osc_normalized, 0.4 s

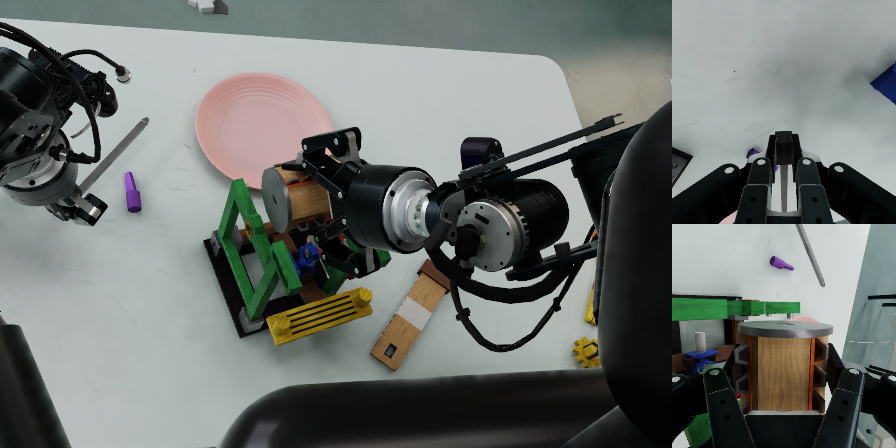R 354 9 215, 51 38 -77, 76 21 61, 63. L 420 245 72, 17 -13 -98, 60 80 0, 16. Camera 3 203 857, 42 -30 -85, -15 -95 27

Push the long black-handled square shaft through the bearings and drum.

[0.000, 0.000, 0.000, 0.000, 0.000, 0.000, -0.03, -0.298, 0.008, 0.255, -0.041, 0.002, -0.424, 1.00]
